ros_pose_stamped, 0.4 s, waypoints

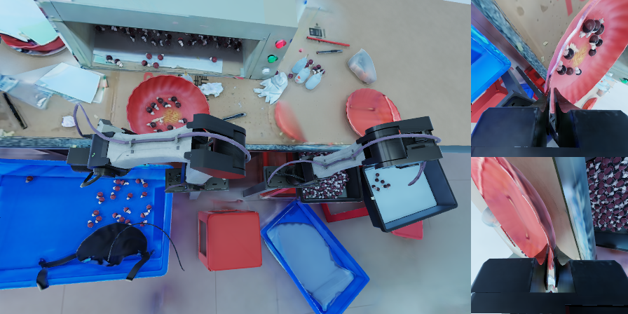R 135 -483 53, 54 -31 -78, -69 36 -62, 6. L 103 295 102, 60 -16 -79, 69 -39 61, 5. Camera -116 205 827, 23 -20 -95, -6 -98 19
right_pose: {position: {x: 0.1351, y: -0.4830, z: 0.0533}, orientation: {x: -0.484, y: 0.810, z: -0.289, w: 0.161}}
right_gripper: {position: 0.0060}
left_pose: {position: {x: 0.1031, y: 0.2954, z: 0.1024}, orientation: {x: 0.803, y: 0.497, z: 0.224, w: 0.239}}
left_gripper: {position: 0.0048}

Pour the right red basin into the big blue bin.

right_pose: {position: {x: 0.1483, y: -0.4781, z: 0.0399}, orientation: {x: -0.492, y: 0.790, z: -0.312, w: 0.189}}
right_gripper: {position: 0.0000}
left_pose: {position: {x: 0.0524, y: 0.3513, z: 0.1002}, orientation: {x: 0.624, y: 0.693, z: 0.271, w: 0.240}}
left_gripper: {position: 0.0000}
